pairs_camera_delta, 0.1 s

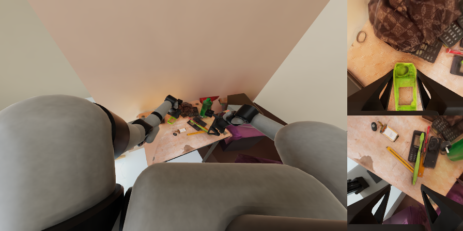R 240 88 621, -33 49 81, 58 -58 58, 70. L 17 0 812, 22 38 90, 82 42 -38, 50. Base. Camera 599, 2 -70 -72

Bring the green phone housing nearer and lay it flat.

R: position x=-2 y=+2 z=+1 rotation rx=-0.3 ry=-0.7 rz=-1.0 grip=-1 | L: position x=-1 y=+2 z=-3 rotation rx=-0.6 ry=-0.2 rz=+0.4 grip=-7 | base forward=+0 left=+0 turn_left=+0.0
